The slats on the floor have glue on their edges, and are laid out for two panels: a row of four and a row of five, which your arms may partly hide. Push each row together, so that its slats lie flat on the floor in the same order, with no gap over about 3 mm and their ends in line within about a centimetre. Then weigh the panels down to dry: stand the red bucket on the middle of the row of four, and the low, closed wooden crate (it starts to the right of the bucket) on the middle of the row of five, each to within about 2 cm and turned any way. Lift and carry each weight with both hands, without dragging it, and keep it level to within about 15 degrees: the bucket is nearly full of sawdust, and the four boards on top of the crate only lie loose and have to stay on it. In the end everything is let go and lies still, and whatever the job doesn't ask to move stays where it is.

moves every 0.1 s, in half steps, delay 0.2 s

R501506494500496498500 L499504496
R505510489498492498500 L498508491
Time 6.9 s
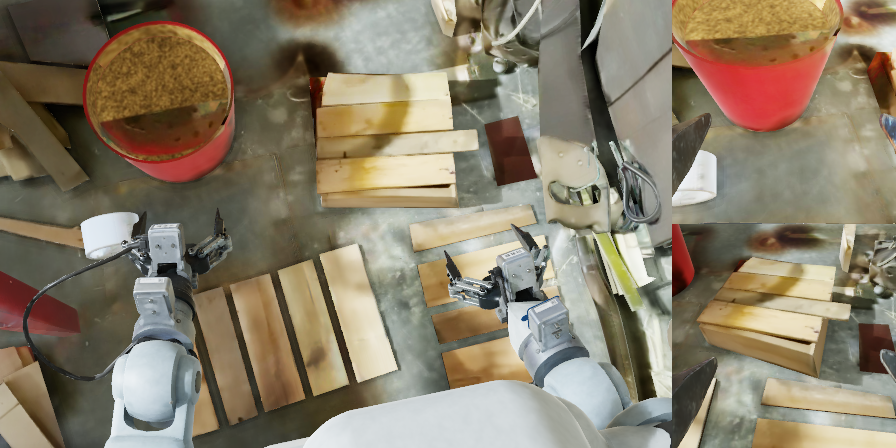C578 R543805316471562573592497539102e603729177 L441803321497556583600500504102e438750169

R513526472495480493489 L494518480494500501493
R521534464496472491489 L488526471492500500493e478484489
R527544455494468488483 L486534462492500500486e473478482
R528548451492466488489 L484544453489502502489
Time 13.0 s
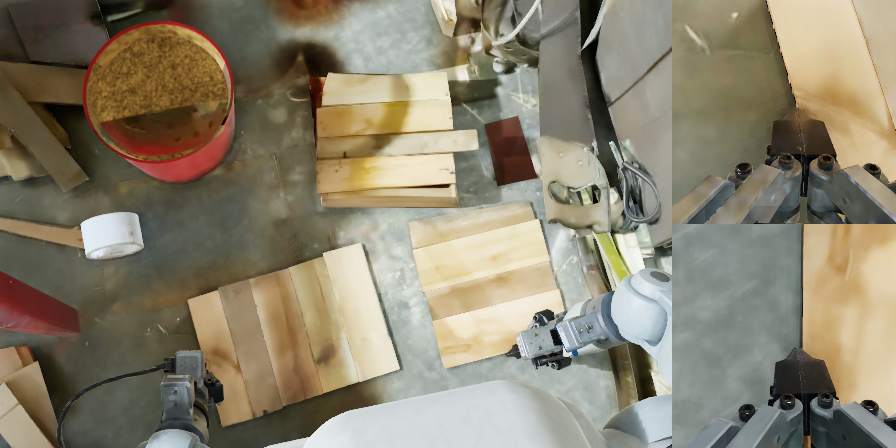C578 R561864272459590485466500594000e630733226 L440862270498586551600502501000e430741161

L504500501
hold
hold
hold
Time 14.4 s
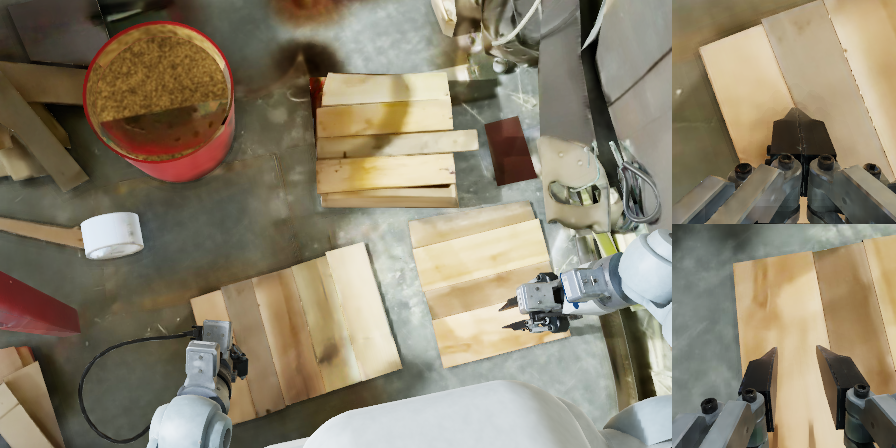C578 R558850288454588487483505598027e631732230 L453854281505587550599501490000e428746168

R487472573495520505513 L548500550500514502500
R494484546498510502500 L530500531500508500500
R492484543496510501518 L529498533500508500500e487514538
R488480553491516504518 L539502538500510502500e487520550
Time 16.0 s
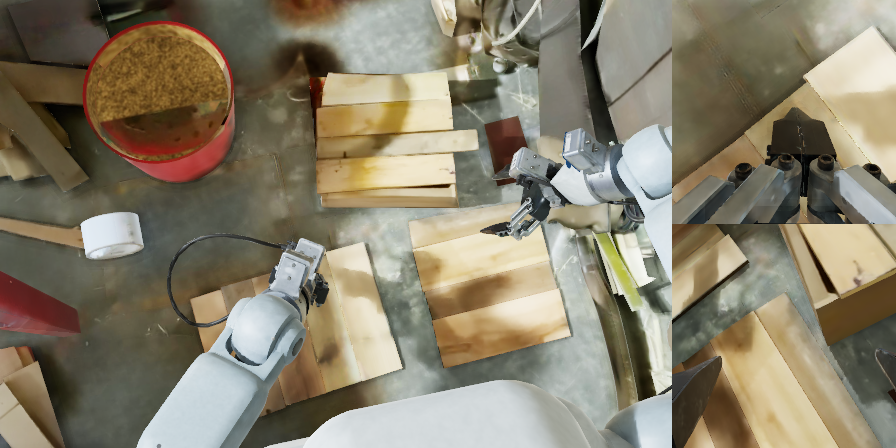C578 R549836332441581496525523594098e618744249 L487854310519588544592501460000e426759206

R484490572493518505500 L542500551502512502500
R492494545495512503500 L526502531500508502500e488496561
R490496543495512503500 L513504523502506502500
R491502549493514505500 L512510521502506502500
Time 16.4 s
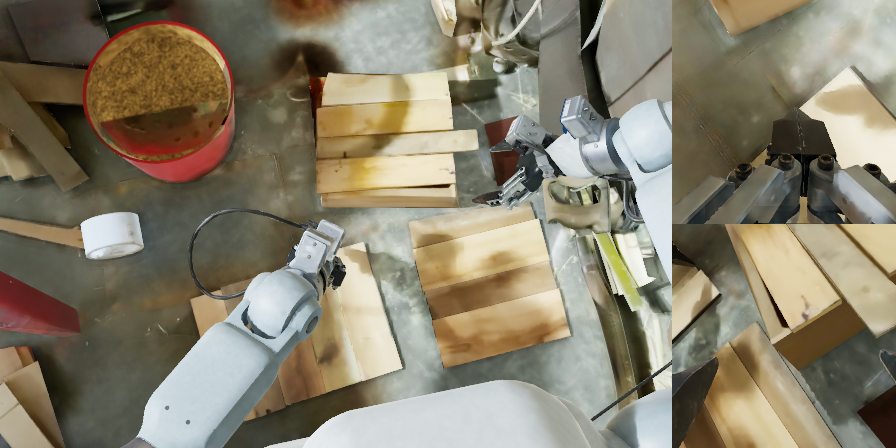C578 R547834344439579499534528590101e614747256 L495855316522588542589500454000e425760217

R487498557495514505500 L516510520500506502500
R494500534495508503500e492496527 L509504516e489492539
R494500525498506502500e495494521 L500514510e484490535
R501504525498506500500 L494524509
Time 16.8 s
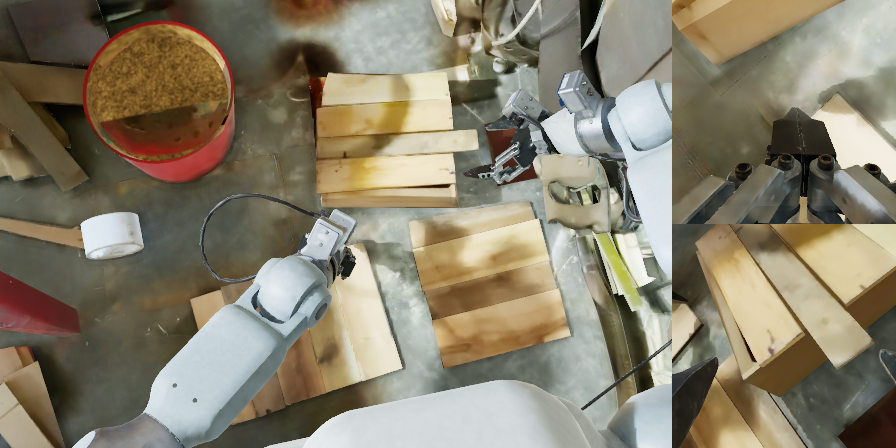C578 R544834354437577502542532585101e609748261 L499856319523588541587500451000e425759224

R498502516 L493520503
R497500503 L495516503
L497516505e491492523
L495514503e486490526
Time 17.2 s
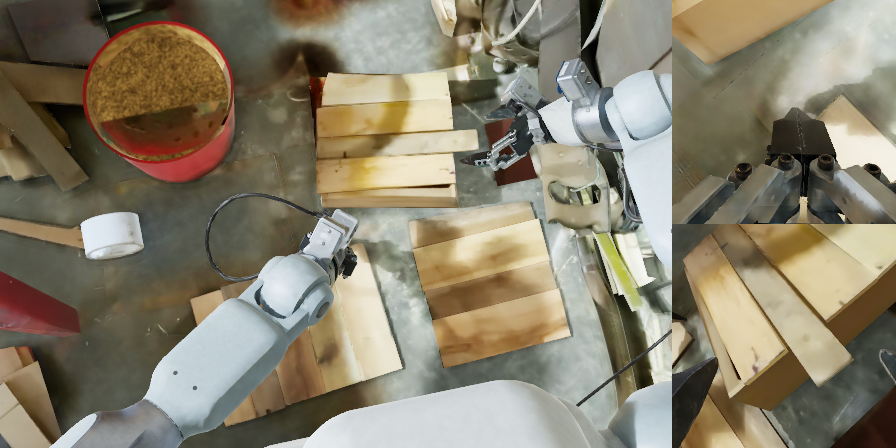C578 R545835357437578503544533583101e608747264 L499860320522588541587501450000e424758228

L492506498
L494502492
L498500491
L499502487e484490509
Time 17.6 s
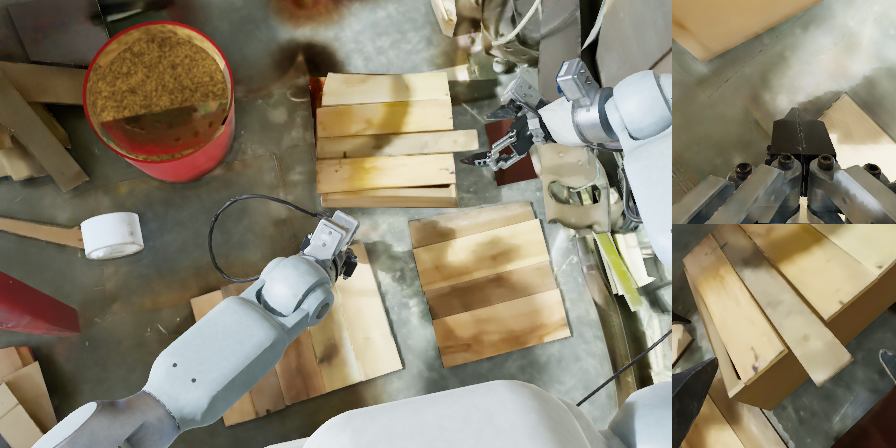C578 R545835357437578503544533583101e608747264 L499861319522588541587501450000e423757231

L501502488e480488514
L498500491
L497502493
L497502495
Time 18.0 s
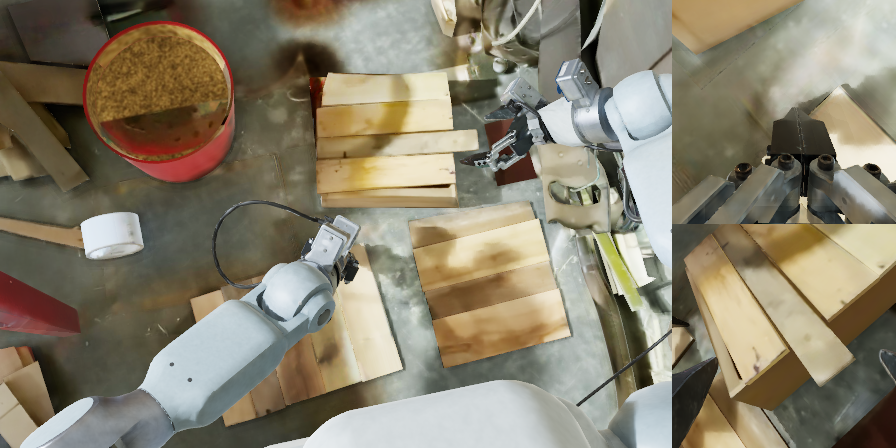C578 R545835357437577503544533584101e608747264 L499861317522588541587501451000e421756232

L497502497
L497502497
L497502497
L497502497
L497502497
L497502497
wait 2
L497498503503498497500e496500491
L492486517509496486500e488500471
L480466534518496475500e478498446
L458444548525498471500e471494428
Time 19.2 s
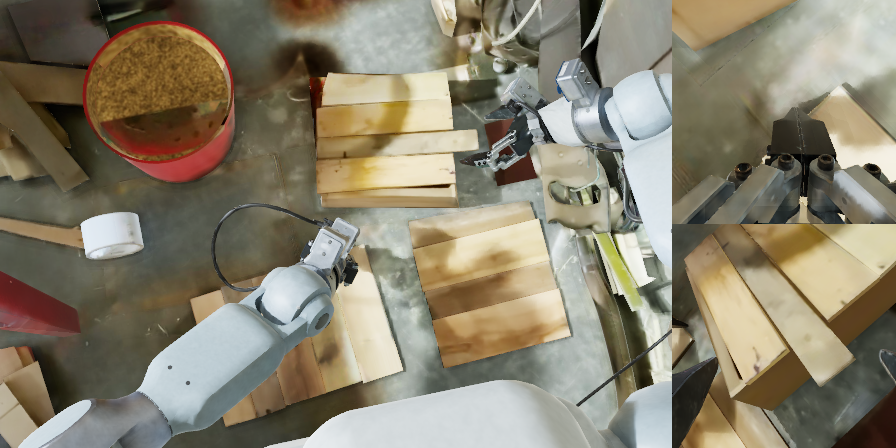C578 R545835357437577503544533584101e608747264 L499861318526586544587499451000e419755228

L438426545531502472500e468488417
L421418533535510479500e465482412
L415418513534516487500e466476414
L419428494528520494500e472476426
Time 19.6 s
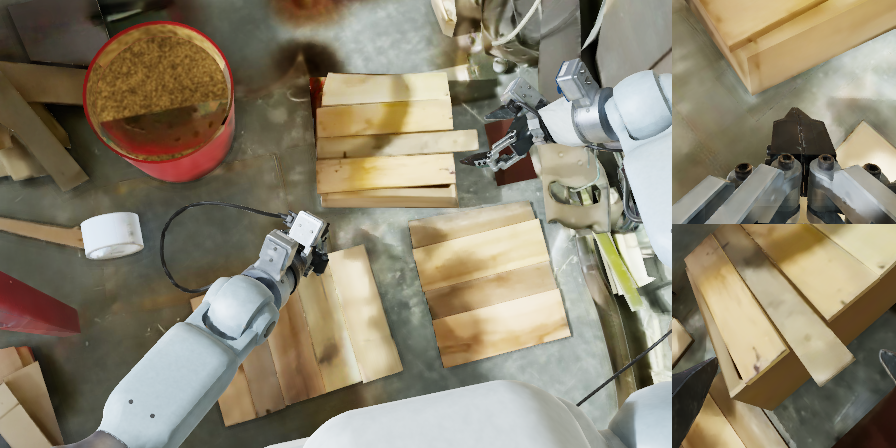C578 R545835357437577503544533584101e608747264 L489847325543568559584494446000e413753214

L433444487523520499500e478478444
L457464490515512499500e487486466
L482482500506504499500e495494487
L499490504
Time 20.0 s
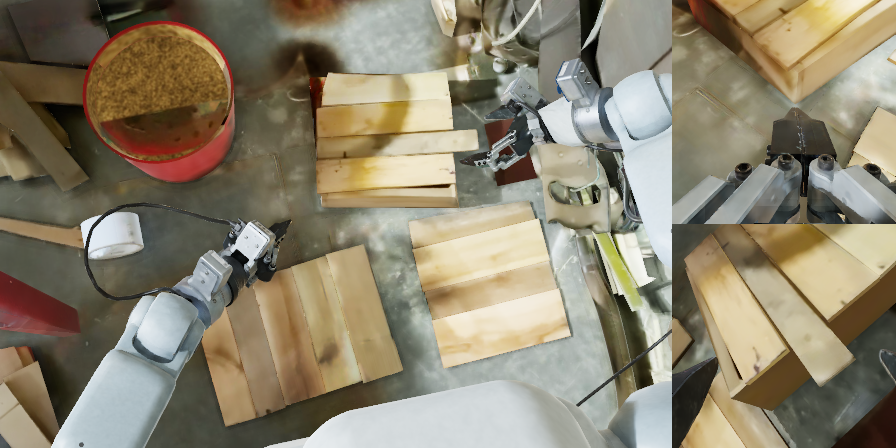C578 R545835357437577503544533584101e608747264 L476837322553558562576501435000e408749203

L501492506
L501494506
L501494506
L501494506
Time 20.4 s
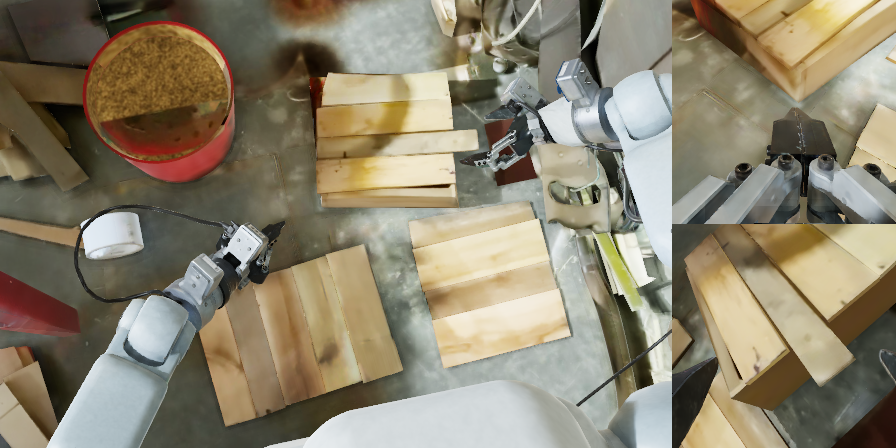C578 R545835357437577503544533584101e608747264 L475836322553557562575501434000e408749201

L501494504
L501496504
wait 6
R496506501 L501504513
R492510500 L501508525
R483518502 L501516548
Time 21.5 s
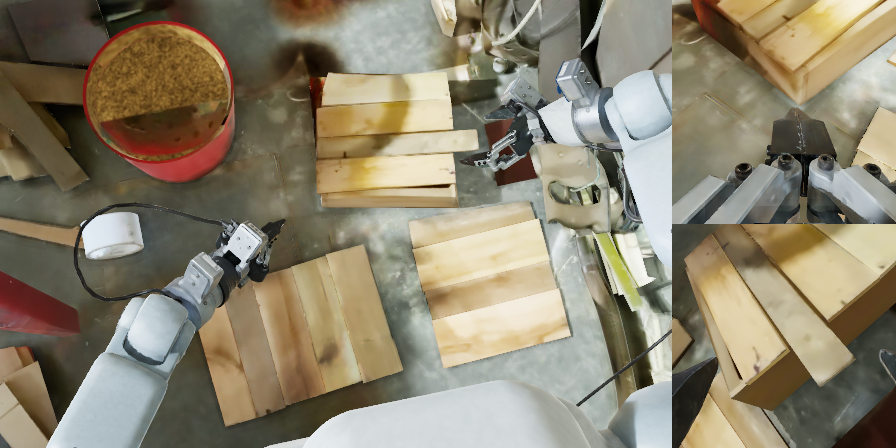C578 R545835357437577503544533584101e608748265 L476836324553557562575501434000e409750203

R476522505 L502524562
R479520503498502500500 L502520554
R479522503 L504524552
R474528506 L510534556
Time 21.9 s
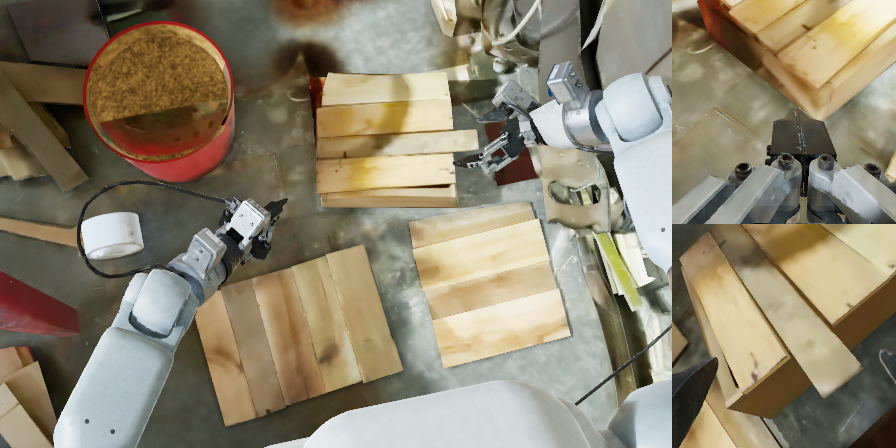C578 R541838357437577502544533583101e605749266 L476839335554556563575502434000e413753211

R474524504 L509528549
R474526504 L511536541
R474530506 L520544539
R477522503 L519532525
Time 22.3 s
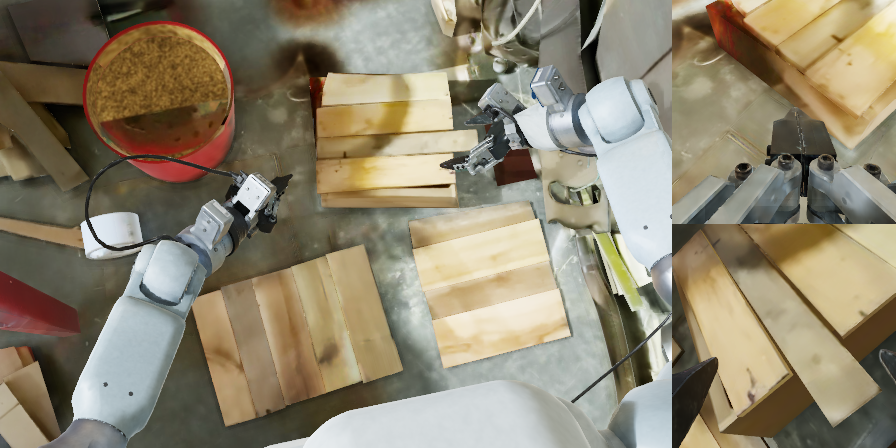C578 R537843358437578503545533583101e601750267 L478844345553556563575502434000e419756221

R485512501 L512530519
R489508504 L512534519
R487510503 L520530519
R489508502 L512526511
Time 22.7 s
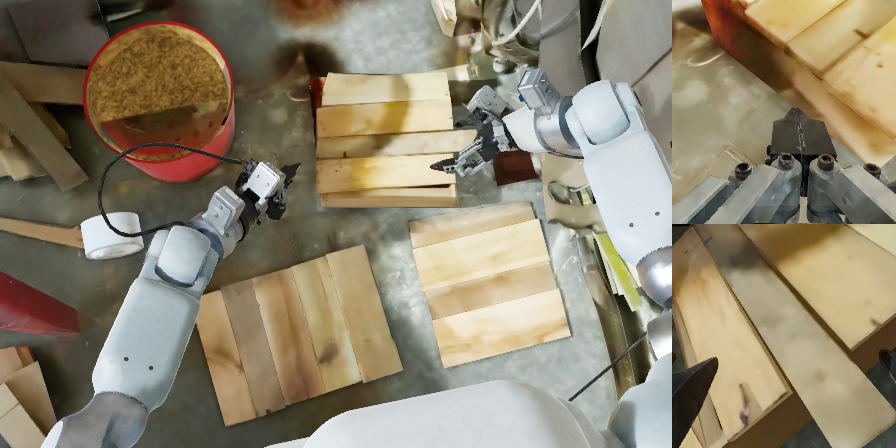C578 R534847358437578502545534583101e598751269 L483850351554556563575502434000e424758229

R489504502 L510520509
R487502501 L511516507
R487502501 L513512507
R489500502 L509512504
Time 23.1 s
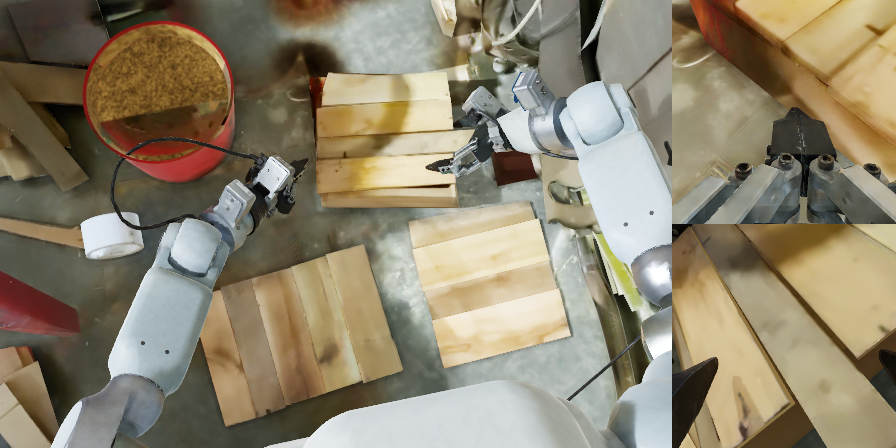C578 R532848358437578502545534583101e597752269 L485854353554557563575501434000e429759233

R491500502 L506508501
R489500502 L508506500
R487500501 L512502501
R488500499 L515502499
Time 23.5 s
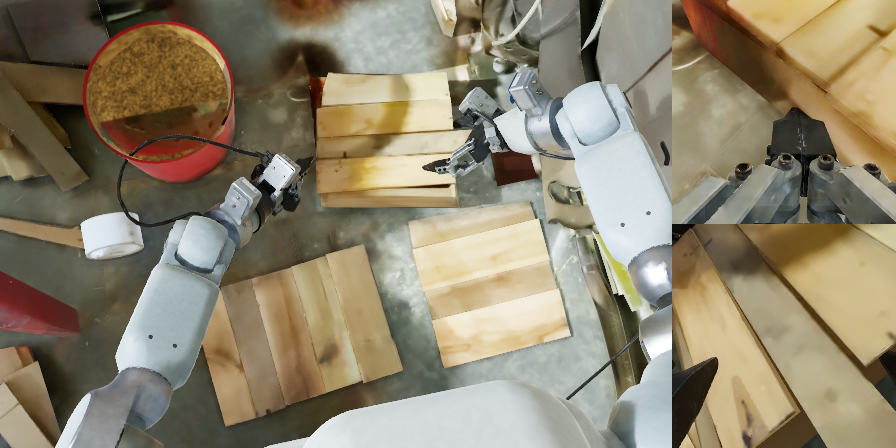C578 R531848358437578502545534583101e597752269 L487855354553557563575501434000e431759235

R488500499 L509502498
R488500499 L509500498
R488500499 L509500498e493496503
R488500499 L509500498
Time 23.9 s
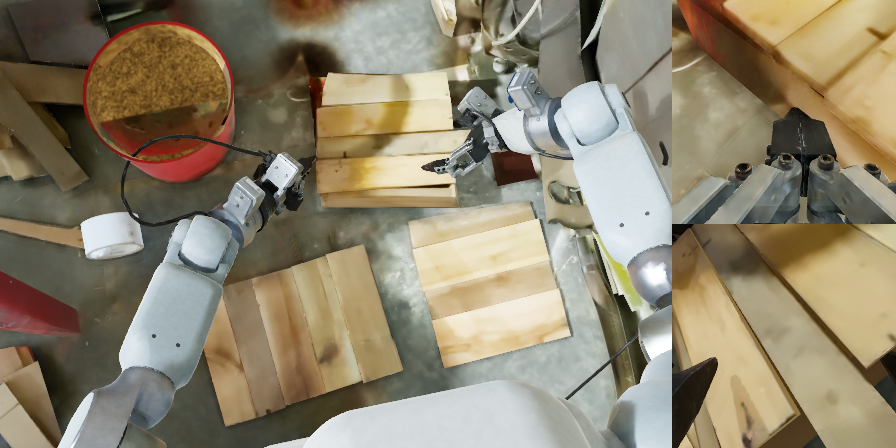C578 R531848358437578503545533583102e597752269 L487855354553557563576502435000e431759236

R488498499 L509500496
R490498500 L509500496
R490498500 L507500497
R490498500 L507500497
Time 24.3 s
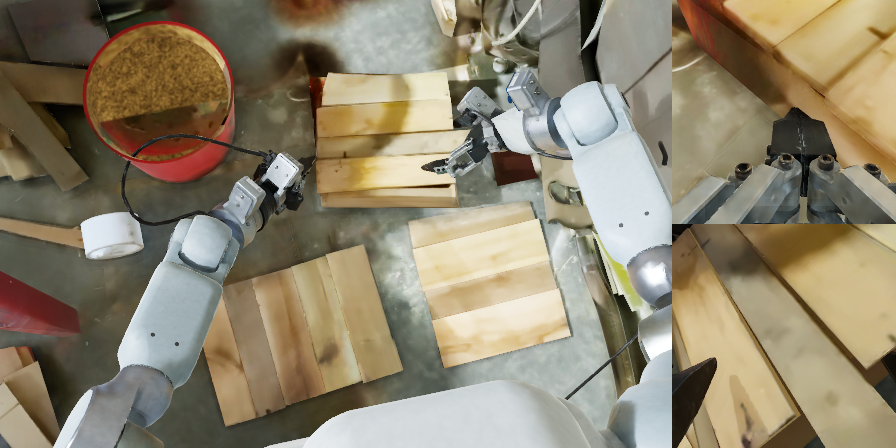C578 R531848358438578503545533583103e597752269 L487855355553557563576502435000e430759236

R490498500 L507500497
R490498500 L507500497
R492498500 L507500497
R492498500 L507500497
R490498500 L507500497
R490498498 L507500497
R490498498 L507500497
R492498500 L507500497
R492498498 L509500498
R492498498 L509500498
R492496500 L509498498
R492496500 L509498498
R492496500 L509496498
R492494500 L509496498
R492494500 L509496498
R492494500 L509496498
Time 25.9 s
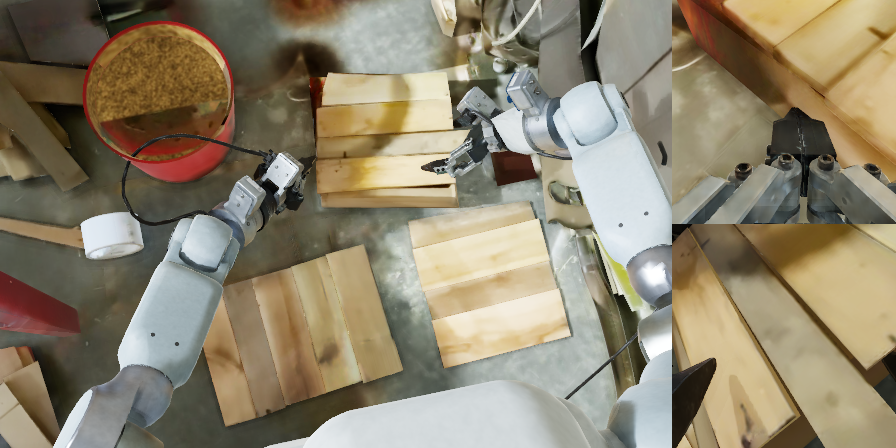C578 R531848358438578503545533583103e596752269 L487855355553558563576502435000e430759236

R492494500 L509494498
R488494499 L512492501e491496504
R482492500 L516490502e491496504
R480486499 L518484504
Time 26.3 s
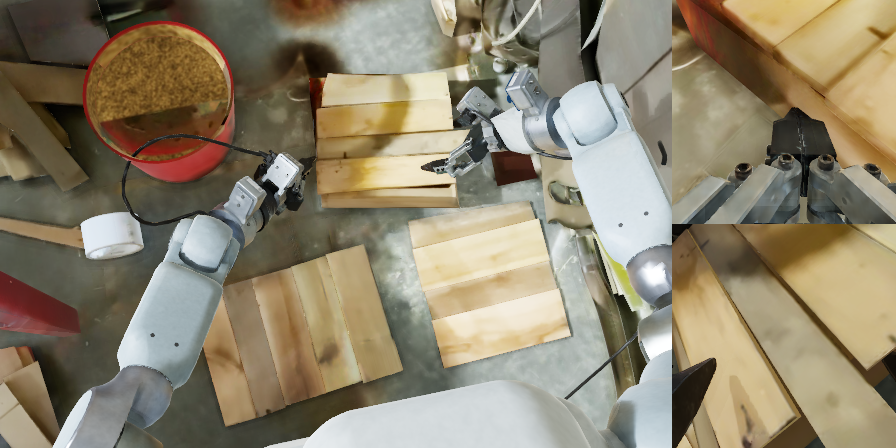C578 R531848358438578503546533583103e596752269 L487855354552558563576501435000e430759236

R479482501 L520478504
R480474499 L521470505
R484470498 L525462508
R486462499 L526452510505502497500
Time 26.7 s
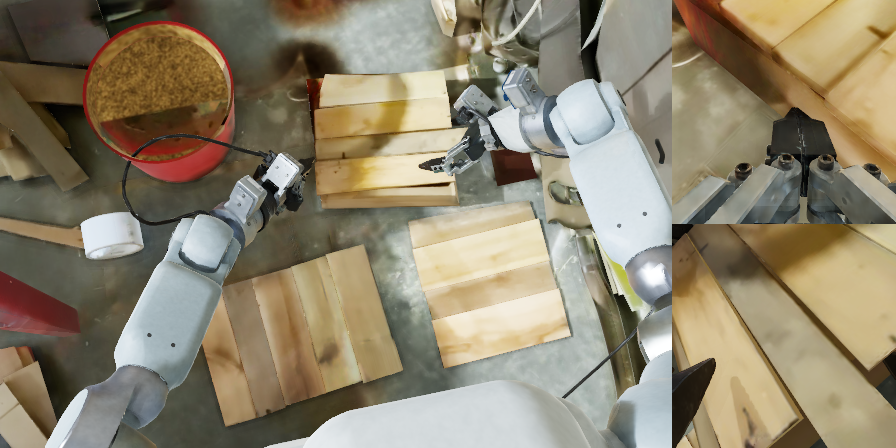C578 R530846359439579503546533582104e597752268 L487855354551559562576502435000e428758235

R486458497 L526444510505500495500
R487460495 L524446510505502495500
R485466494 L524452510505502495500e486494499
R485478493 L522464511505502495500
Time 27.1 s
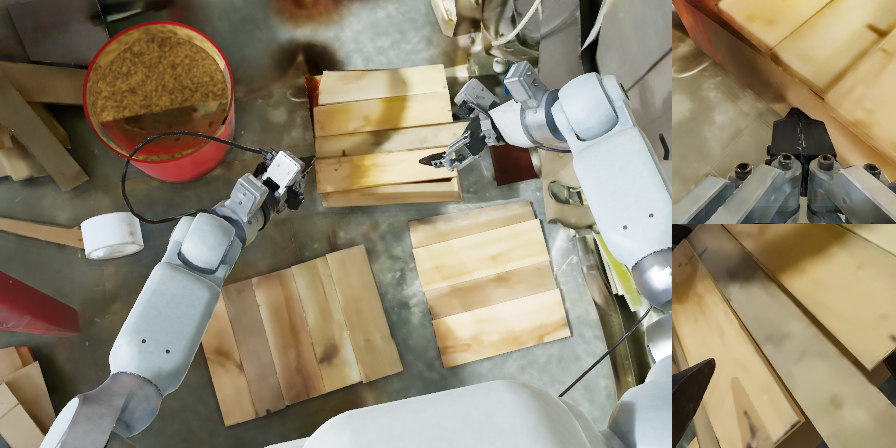C578 R530841359439579503546532582104e599752267 L487850353551560562576502436000e425758233

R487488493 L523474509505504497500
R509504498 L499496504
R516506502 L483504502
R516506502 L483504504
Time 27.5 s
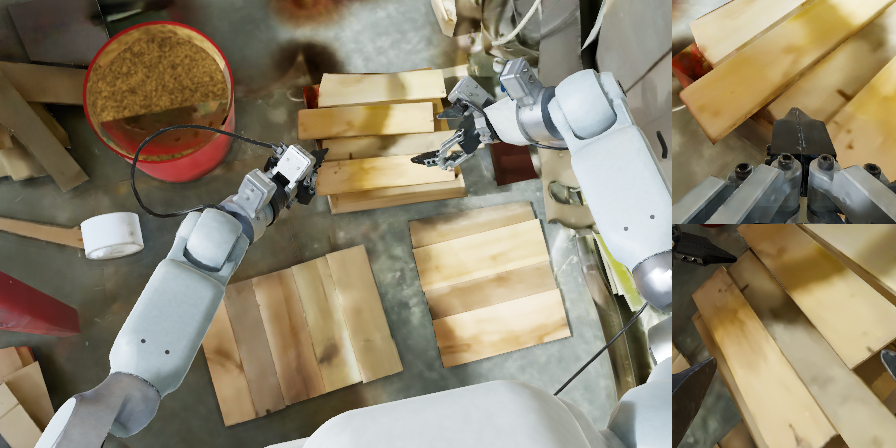C578 R526837358436577502544534583103e599752267 L493844354554556563575502434000e424757233

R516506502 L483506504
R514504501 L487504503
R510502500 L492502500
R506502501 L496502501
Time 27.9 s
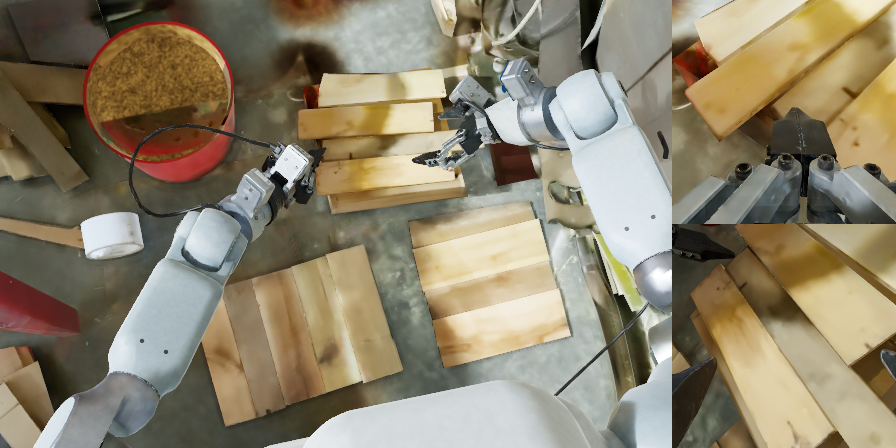C578 R527837358437577502544534583103e599752267 L491844355553557563575502434000e424757233

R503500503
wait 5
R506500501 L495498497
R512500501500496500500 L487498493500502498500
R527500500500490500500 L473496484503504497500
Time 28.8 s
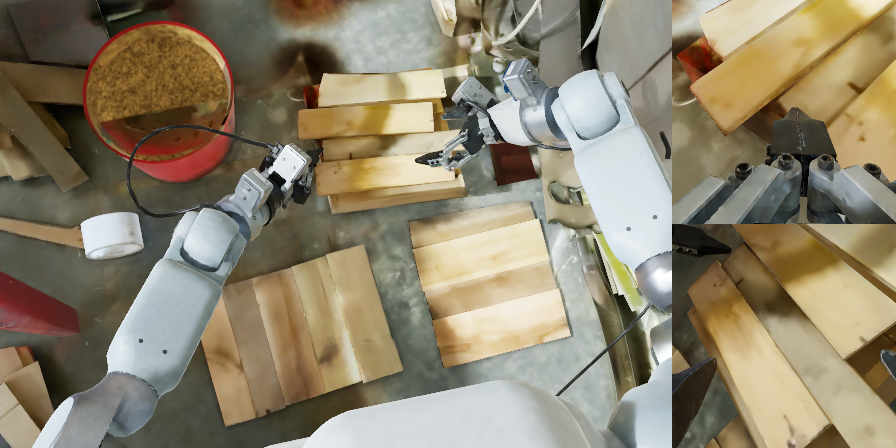C578 R528838358437578502545534583103e600751267 L490845355553557563576503435000e423757233

R535502500500486500500 L458498476503504497500
R535508500500484500500 L455510471503502497500
R531512499498484500500 L463518473505502495500
R518522500498492500500 L482540480
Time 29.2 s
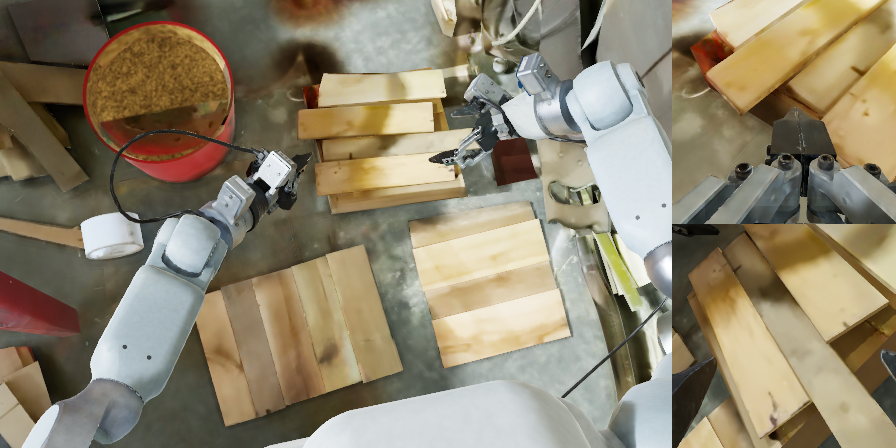C578 R533838358437577497536533587103e601749271 L484844352556554563574503433000e421756231

R508530500 L492556488
R494536492 L513548505
R487532493 L517536514
R489520495 L509520512
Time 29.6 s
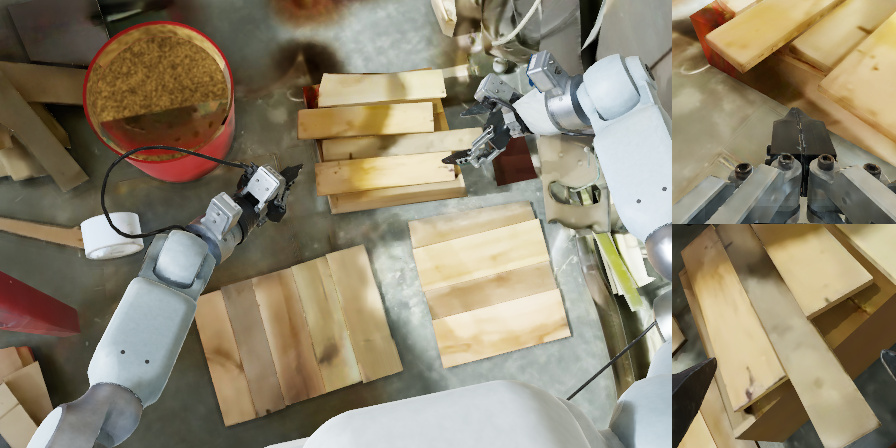C578 R536843359437577495534533588103e599747275 L483852350557552564573502432000e423757232

R491516496 L508514508
R488514497 L508514510
R489514495 L514510511
R491510496e498496508 L507508506
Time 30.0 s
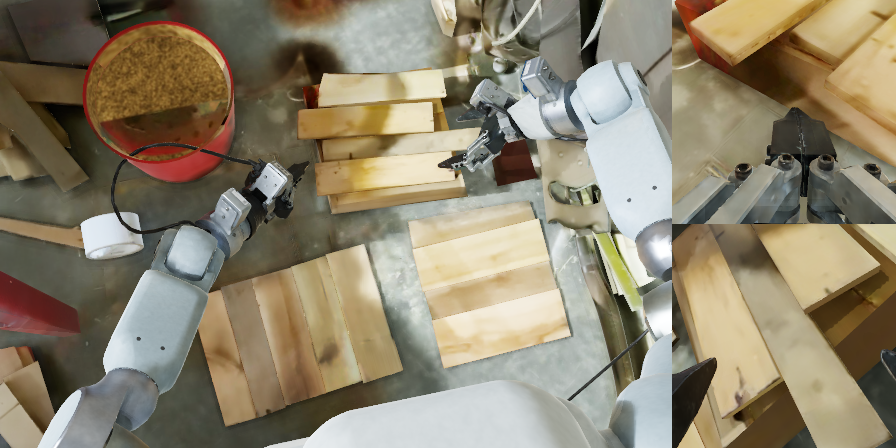C578 R535846358437578495534533588103e597748277 L486855353557552564574502432000e427758236

R489506495e501496504 L508506502
R487504493 L512504503
R489502495 L512502503
R485502493 L512500503
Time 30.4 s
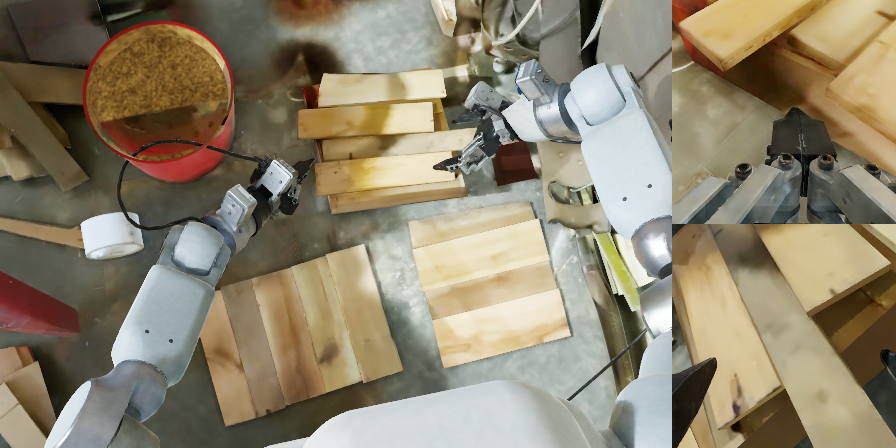C578 R534847358437578495534533588103e596748277 L488856354557552563574502432000e429758238

R481502492 L510502502
R483502492 L510500500
R489500493 L508500500
R491502494 L509500498e494496507
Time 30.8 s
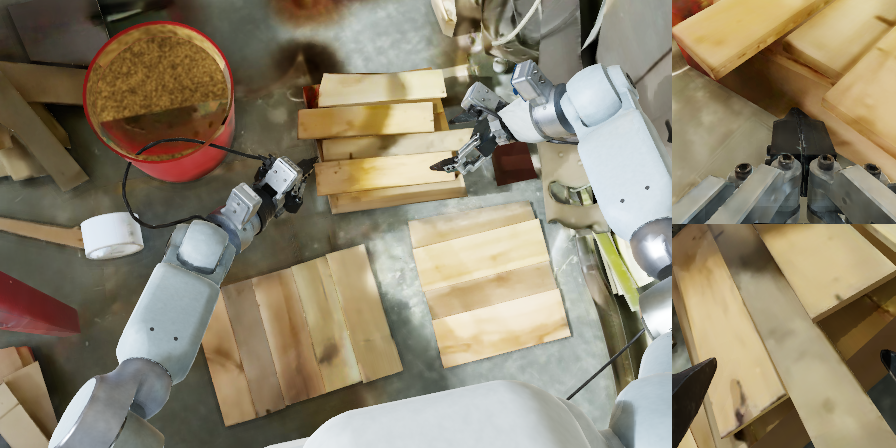C578 R532847358437578495534533588103e596748277 L488856355556552564574503433000e430758239

R491502494 L509498498
R491502494 L509498498
R491502494 L509498498
R491502494 L509498498
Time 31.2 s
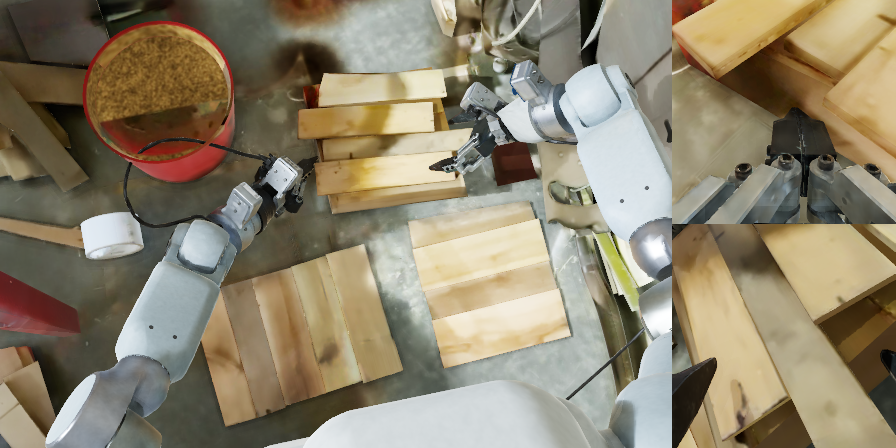C578 R532847358437578495534533588103e596748277 L488857355556553564574503433000e430758240

R491500494 L509498498
R493500494 L509498498
R493500494 L507498497
R493500494 L507498497
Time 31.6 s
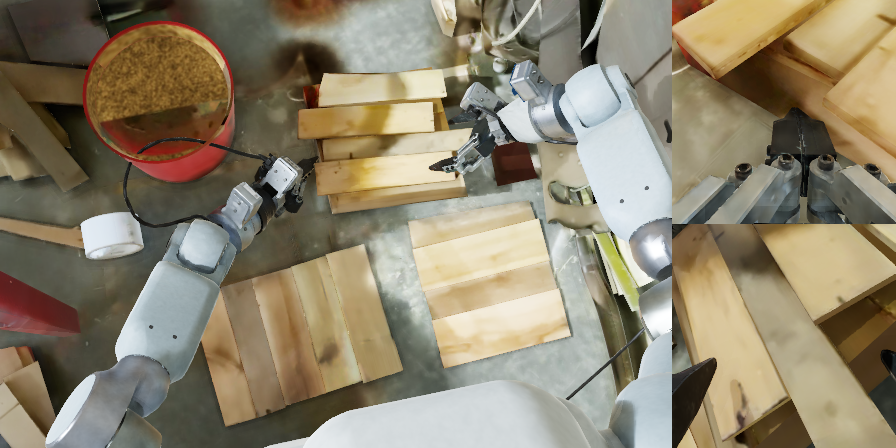C578 R532848358437578495534533588103e596748277 L488857355556553564574503433000e429758240

R493500494 L507498497
R493500496 L507498497
R493500496 L507498497
R493500494 L507498497
R493500494 L507498497
R493500496 L509498498
R493500496 L509498498
R493500494 L509498498
R493500494 L509498498
R493500496 L509498498
R493500496 L508496500
R493498496 L508496500
R493498496 L508496500
R493498496 L508494500
R493498496 L508494500
R495498497 L508494500
R495496497 L508494500
R489496495 L512492501e492494506
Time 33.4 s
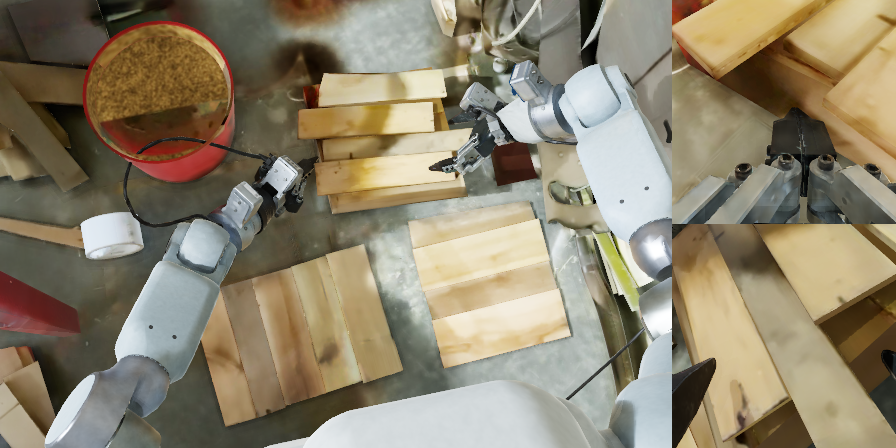C578 R532848358437578495534533588103e596748277 L488856355556553564574502433000e429757240

R482496496 L516492504e494494509
R480492496 L520488504
R480490496 L521484507
R479486495 L521480507
R478482497 L521476507
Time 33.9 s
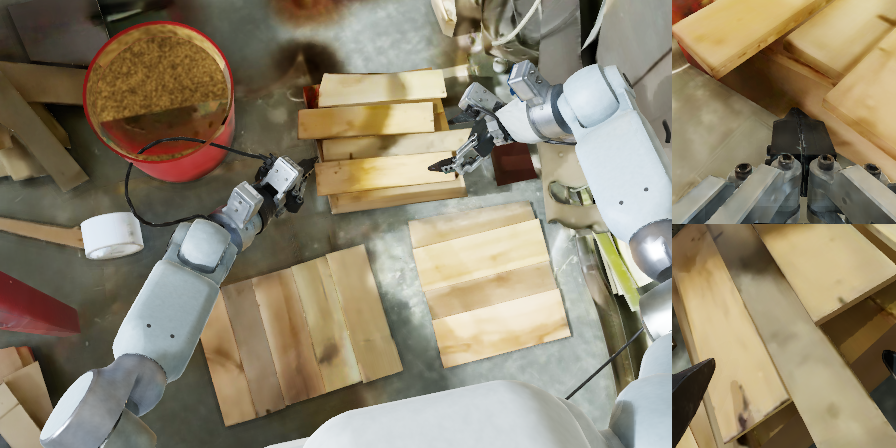C578 R532848358438579495535533588104e597748276 L488856354555554563574502433000e428757240

R480476499 L523470505
R484472500 L525466506503504497500
R484472500 L525466508503504497500
R482474500 L525468508503504495500
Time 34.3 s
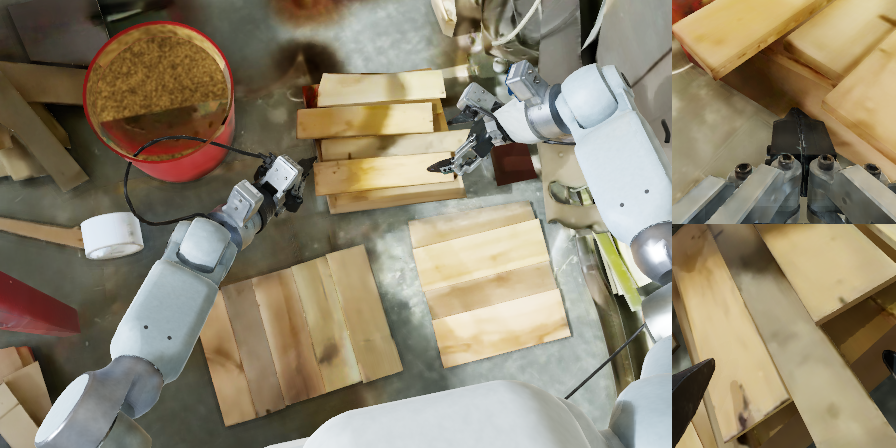C578 R532846357439579495535533588104e597748275 L488855354555555563574503433000e426756239

R481478502 L523472507503502495500
R482482500 L523478507503502495500
R482484500 L523478507505502495500
R482484500 L523480509505502495500
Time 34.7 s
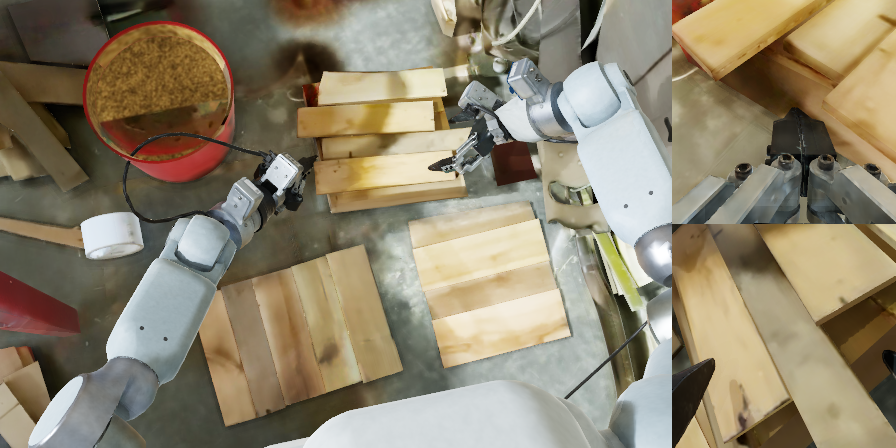C578 R532845357439579495535533588104e598748275 L488854354555555562574502433000e425756239

R480486499 L523480509505502497500
R480486499 L523480509505502497500
R481486502 L523480507503502495500
R481486502 L523480507503502495500
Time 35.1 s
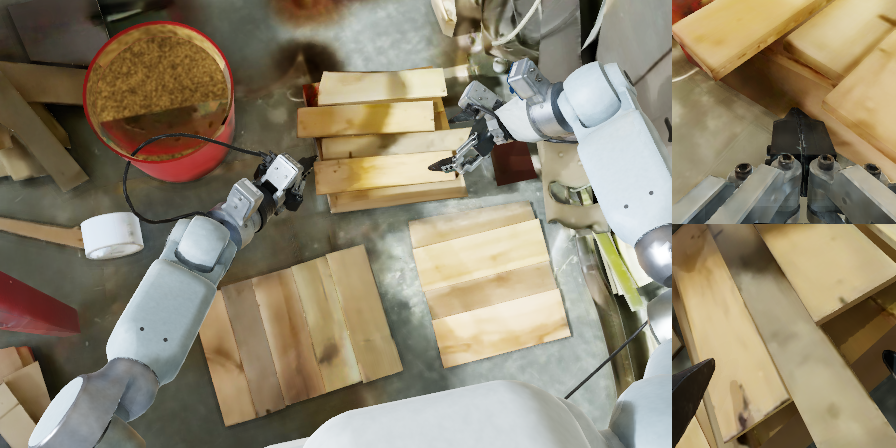C578 R532845357439579495535533588104e598748275 L488853354555555563574503433000e425756239

R482486500 L523480507503504495500
R480486499 L523480507503504497500
R480486499 L523480509505502497500
R479484501 L522478511505502497500
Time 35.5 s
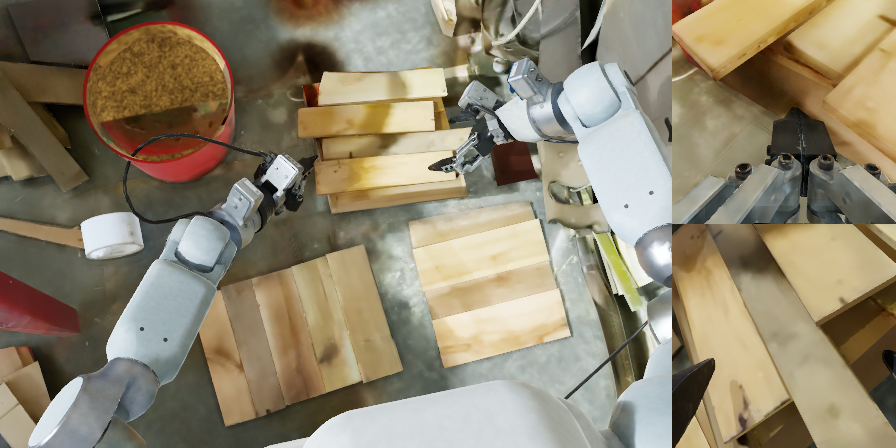C578 R532845357439579495535533588104e598748275 L488854354555555562574502433000e425756239

R481484502 L523478509505502495500
R481486502 L523480507503502495500
R481486502 L523480507503502495500
R478476497 L522470503503502495500
R475466492 L520460501505502497500
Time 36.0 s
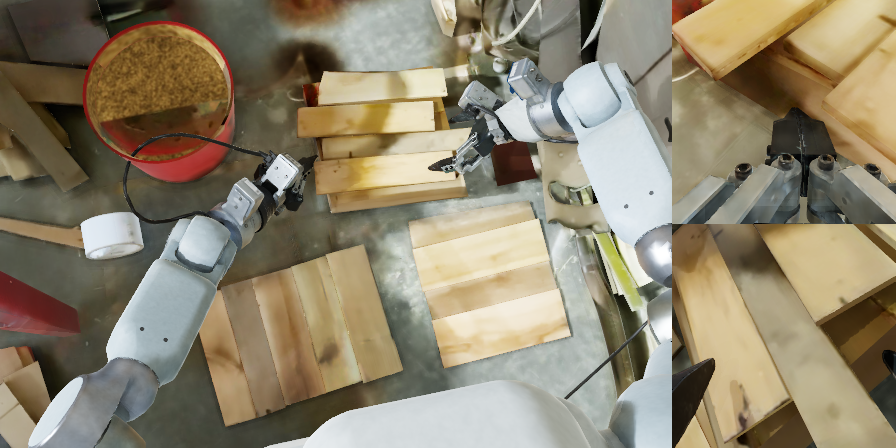C578 R532845357439579495535533588104e599748274 L488853354555555563574502433000e424756238

R471460485501496504500 L516454491505502497500
R470458481501494504500 L516452485505502495500
R459466462503494507500 L508460467503502495500
R454474449503496507500 L500466453503500495500
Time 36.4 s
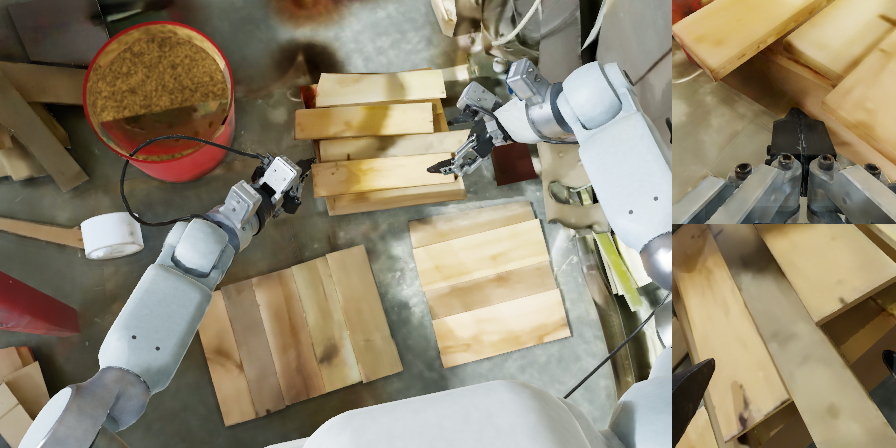C578 R530841354439579494535533588104e601749271 L487850351554555563574503433000e420755233

R451482436501496504500 L496474444503500495500
R451482436501494504500 L497476442503500495500
R449480435501494506500 L494474443505500495500
R449482435501494506500 L494474443506500493500
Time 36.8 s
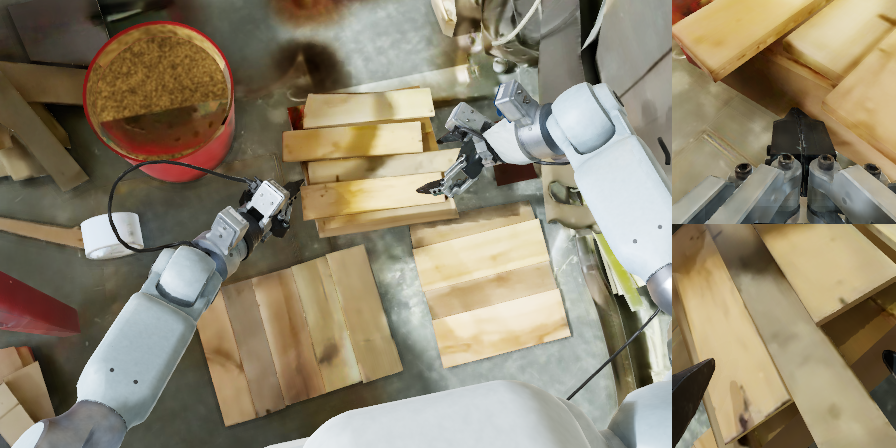C578 R525839344439579494534533588104e605750262 L481848339553556564576503435000e413753223

R452484434501494506500 L497476442506500493500
R452484434501494506500 L497476442505500495500
R450482431501496504500 L497476442503500495500
R450482431501496504500 L494474443503500495500
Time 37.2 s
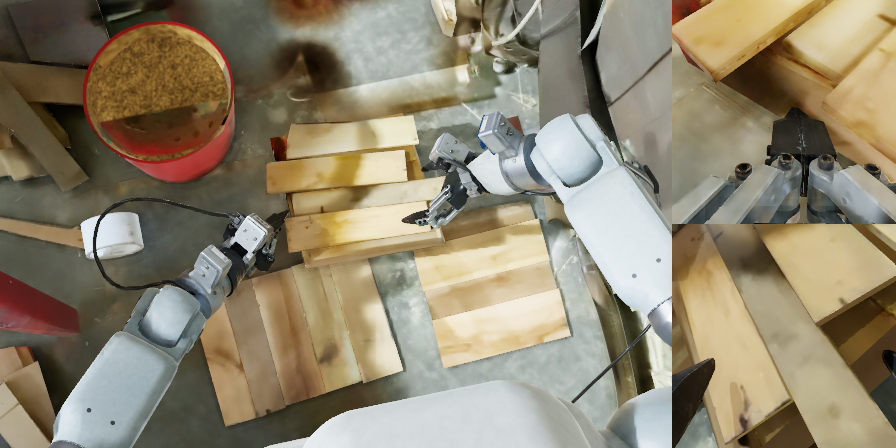C578 R519839331439579493532533589104e607752254 L475848326552555565577503436000e407749212

R448482431499494506500e509500467 L492476445505500495500
R450484431499494506500e509498469 L494476443505500495500
R451484427499494506500 L492478443503500495500
R449486425499494506500 L492478443503500495500
